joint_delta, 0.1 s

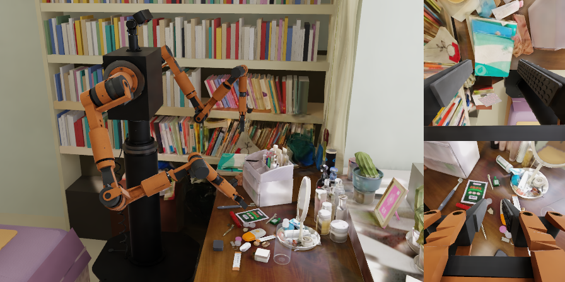R joints 114 -56 -107 -99 52 72 -18, 485 -266 144, 52 41 -75, 62 -78 1, 29. L joints -120 -88 104 -111 -13 138 -21, 461 393 244, 2 0 -100, -1 -100 0, 73. Camera 525 -1773 964, -10 93 -34, 99 11 0

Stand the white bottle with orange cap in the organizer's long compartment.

R438560513568609388370501
